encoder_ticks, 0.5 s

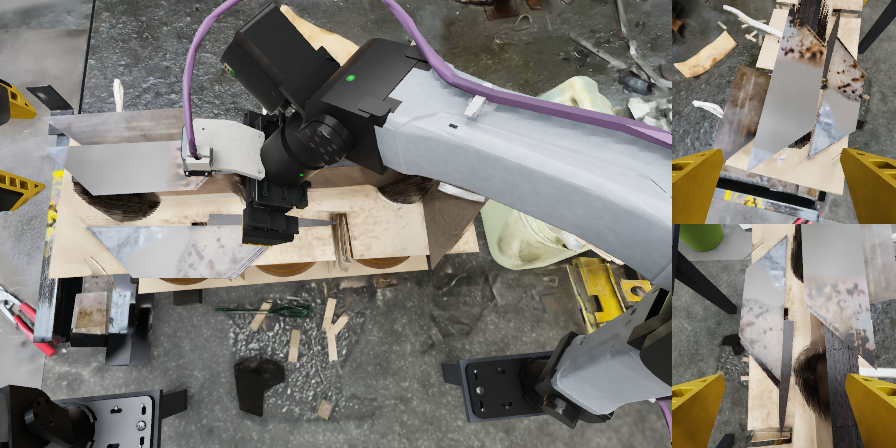R joints 47 107 85 -42 -21 -37, 263 59 131, 3 55 -83, 100 -2 2, 93. L joints 19 100 82 -76 39 99, 323 310 157, 16 -62 -77, -98 -21 -4, 92. Camera 64 -12 575, 31 -6 -95, -9 -100 4
2583,3261,3018,1573,1810,1630,93,2264,3183,2984,1187,2497,3175,92

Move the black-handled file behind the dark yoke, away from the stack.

2579,3113,2828,1633,1847,1643,93,2271,3156,3006,1160,2499,3168,93
